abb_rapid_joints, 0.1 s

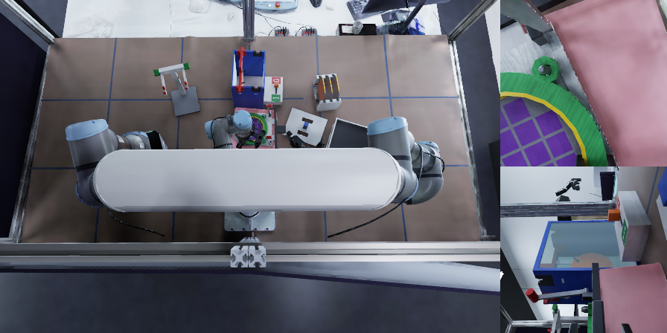R joints 2 -88 108 -156 -39 -90, 349 -205 110, 78 63 0, 0 1 -100, 43. L joints -20 -135 -104 -77 -103 41, 313 20 129, 1 0 -100, -90 43 -1, 22. Camera -141 -15 1607, 21 1 -98, -1 -100 -1
T_ROB_R: MoveAbsJ [1.6,-88.4,107.9,-155.7,-39.3,-90.1], vmax, fine, tool0;
T_ROB_R: g_MoveTo 42.7;
T_ROB_L: MoveAbsJ [-20.0,-135.0,-103.5,-76.6,-103.4,40.5], vmax, fine, tool0;
T_ROB_L: g_MoveTo 21.6;

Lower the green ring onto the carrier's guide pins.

T_ROB_R: g_MoveTo 41.9;
T_ROB_L: MoveAbsJ [-20.0,-135.0,-103.5,-76.7,-103.4,40.5], vmax, fine, tool0;
T_ROB_L: g_MoveTo 41.7;
